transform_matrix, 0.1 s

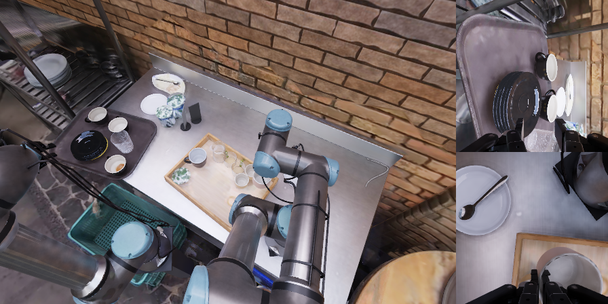R 233 -218 138, -1 1 -100, -79 61 2, 6. L 405 655 155, 68 -51 -53, 42 -33 85, 42. Camera -188 -47 1000, 51 -3 -86, -9 -100 -2
right matrix: -0.615 -0.789 -0.014 0.233 -0.789 0.615 0.012 -0.218 -0.001 0.018 -1.000 0.138; gripper: 0.006
left matrix: 0.607 0.417 0.677 0.405 0.794 -0.328 -0.511 0.655 0.009 0.848 -0.530 0.155; gripper: 0.042

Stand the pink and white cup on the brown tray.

right matrix: -0.603 -0.797 -0.014 0.253 -0.798 0.603 0.012 -0.188 -0.001 0.018 -1.000 0.153; gripper: 0.000
left matrix: 0.607 0.418 0.676 0.404 0.794 -0.328 -0.511 0.655 0.008 0.848 -0.531 0.155; gripper: 0.041
